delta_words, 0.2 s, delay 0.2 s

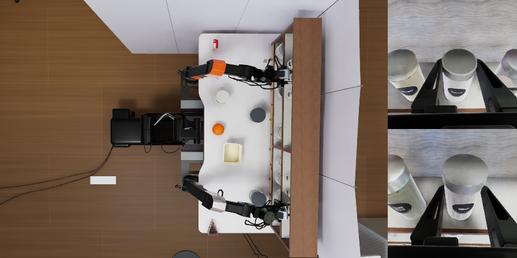R 497 1665 -448, 96 28 -1, -1 -1 -100, 42. L 503 1636 212, 98 21 0, 0 0 -100, 42. Camera 2001, 1 100 -3, 100 -1 0

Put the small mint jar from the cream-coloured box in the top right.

R tipaway 0 close 12 L left 9 tipaway 0 open 13
